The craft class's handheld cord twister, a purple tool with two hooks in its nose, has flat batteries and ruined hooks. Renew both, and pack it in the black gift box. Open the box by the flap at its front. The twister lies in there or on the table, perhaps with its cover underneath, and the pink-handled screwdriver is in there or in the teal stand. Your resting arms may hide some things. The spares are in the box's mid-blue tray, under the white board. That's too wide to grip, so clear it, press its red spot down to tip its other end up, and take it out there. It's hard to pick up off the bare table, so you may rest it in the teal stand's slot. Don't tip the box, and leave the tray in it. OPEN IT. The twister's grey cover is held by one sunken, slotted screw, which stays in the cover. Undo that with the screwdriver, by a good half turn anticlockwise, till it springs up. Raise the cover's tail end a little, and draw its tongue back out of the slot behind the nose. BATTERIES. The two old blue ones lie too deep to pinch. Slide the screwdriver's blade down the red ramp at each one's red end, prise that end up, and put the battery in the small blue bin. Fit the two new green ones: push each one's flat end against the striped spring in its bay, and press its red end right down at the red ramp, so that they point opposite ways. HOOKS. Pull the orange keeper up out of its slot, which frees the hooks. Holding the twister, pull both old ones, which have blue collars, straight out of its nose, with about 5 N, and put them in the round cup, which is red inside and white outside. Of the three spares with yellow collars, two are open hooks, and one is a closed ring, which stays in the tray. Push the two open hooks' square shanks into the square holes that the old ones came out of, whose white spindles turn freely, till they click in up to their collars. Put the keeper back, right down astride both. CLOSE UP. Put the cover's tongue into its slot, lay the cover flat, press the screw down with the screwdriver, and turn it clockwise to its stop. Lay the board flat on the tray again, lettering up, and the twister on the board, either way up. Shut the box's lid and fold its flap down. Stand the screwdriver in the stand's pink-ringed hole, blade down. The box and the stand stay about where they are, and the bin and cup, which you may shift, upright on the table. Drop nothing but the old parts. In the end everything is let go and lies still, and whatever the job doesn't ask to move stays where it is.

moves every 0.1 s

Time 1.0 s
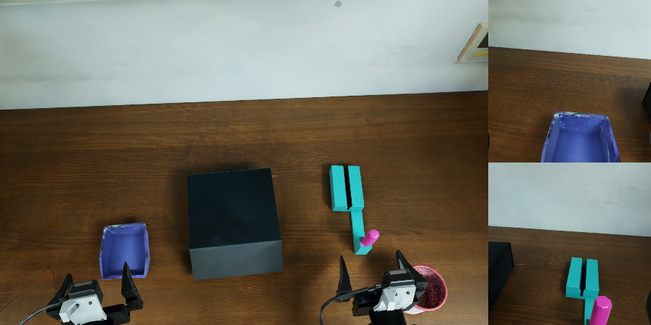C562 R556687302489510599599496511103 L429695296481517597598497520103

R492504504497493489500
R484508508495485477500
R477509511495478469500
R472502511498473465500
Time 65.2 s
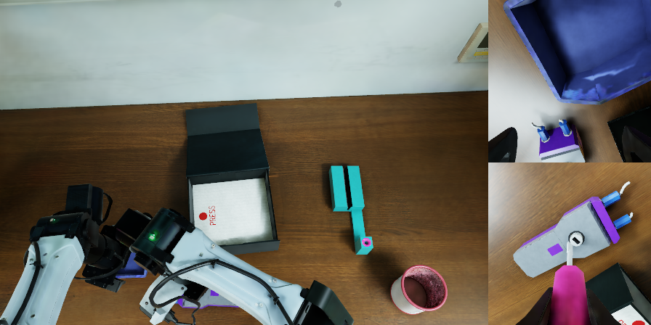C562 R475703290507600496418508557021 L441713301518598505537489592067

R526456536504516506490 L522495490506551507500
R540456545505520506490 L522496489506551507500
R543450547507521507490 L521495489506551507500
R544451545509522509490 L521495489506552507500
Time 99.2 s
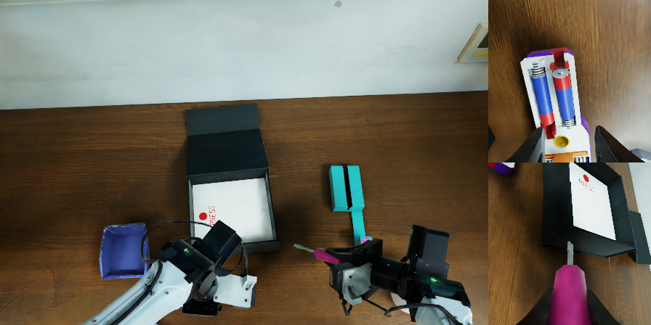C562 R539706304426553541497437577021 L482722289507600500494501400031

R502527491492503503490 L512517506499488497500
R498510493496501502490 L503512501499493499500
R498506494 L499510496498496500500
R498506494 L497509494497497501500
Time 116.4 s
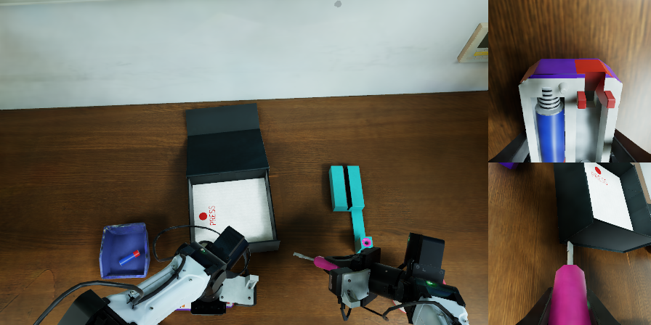C562 R539710302426554540500441581021 L478734289495600496501496400044

L501453507502474498490
L507448516508462495490
L506448516509454495490
L503451512507449497490
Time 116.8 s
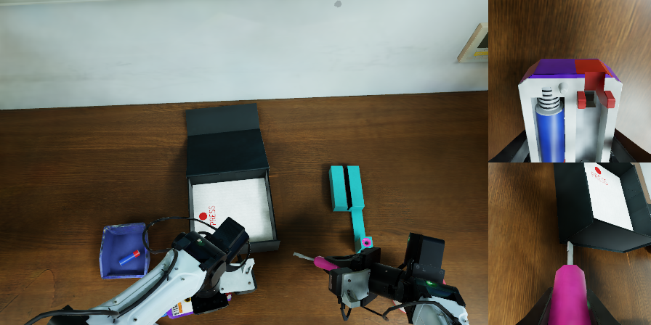C562 R539710302426554540500441581021 L478722288494600495531497405044

L501453512507446497490
L501455513507445496490
L499463513507444496490
L499470512507444496490
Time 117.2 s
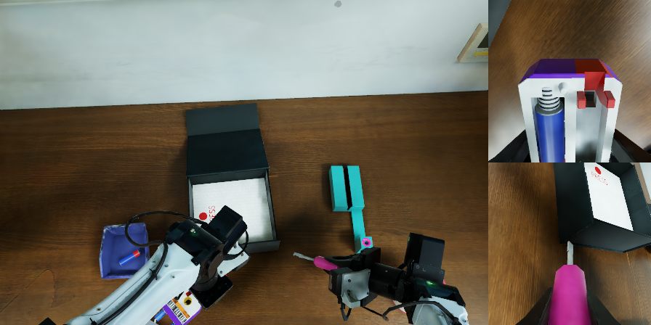C562 R539710302426554540500441581021 L477713290494600495573501431044

L498476509506444497490
L498478508506444497490
L498478509506444497490
L498478509506444497490
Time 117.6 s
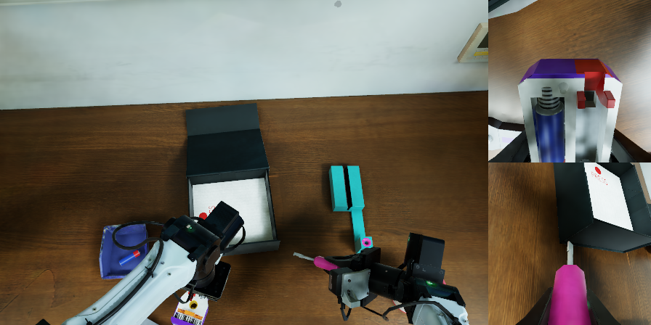C562 R539710302426554540500441581021 L476712290494600494597504476044

L498479509506444497490
L498480508506444497490
L497481508506444497490
L497482508506444497490
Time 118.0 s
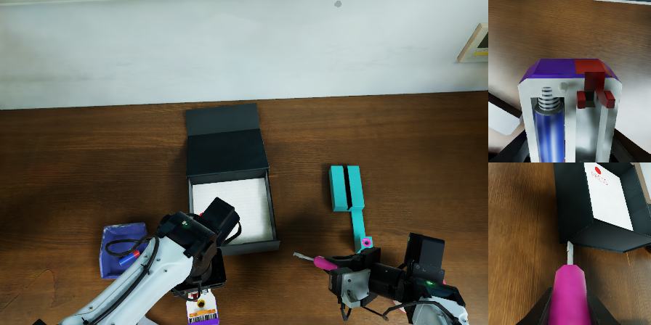C562 R539710302426554540500441581021 L475711290495600493596507526044

L497484508507444497490
L498485507507444497490
L498492507506444497490
L496500506505444497490
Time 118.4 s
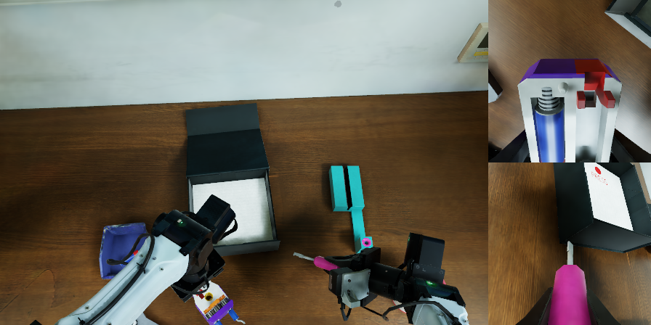C562 R539710302426554540500441581021 L475711291496600494575507566044

L496519504504449497490
L494535499502454498490
L494547497500461499490
L494554496499466499490
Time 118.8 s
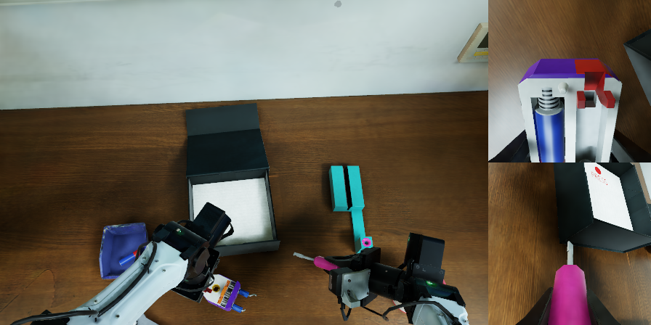C562 R539710302426554540500441581021 L475724294500600499537500593044

L493547495497476500490
L493535493497484501490
L496516497499491500490
L498506499500494499490
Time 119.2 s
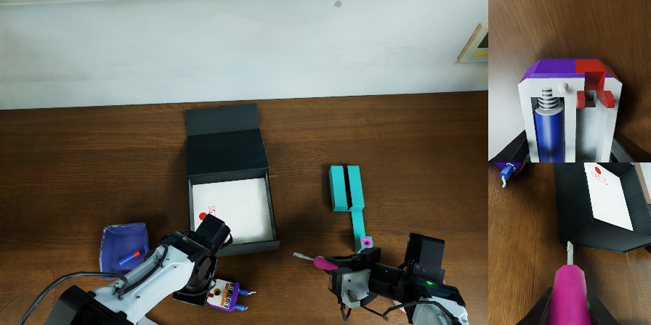C562 R539710302426554540500441581021 L474735293500600497524503597044

L497501499500495499490
L497501499500495499490
L497501499500496499490
L497501499500496500490
L497501499500496500490
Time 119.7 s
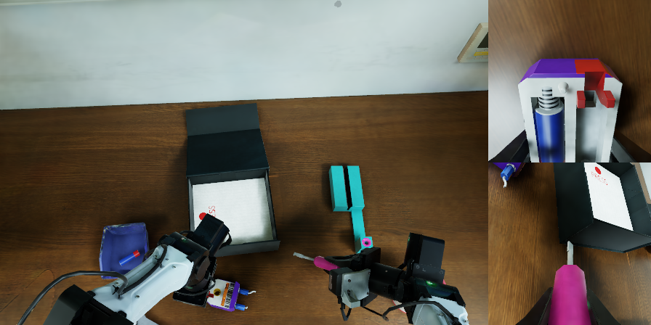C562 R539710302426554540500441581021 L474735293501600496522503597044

L497500500
L497500500
L497500500
L497500499
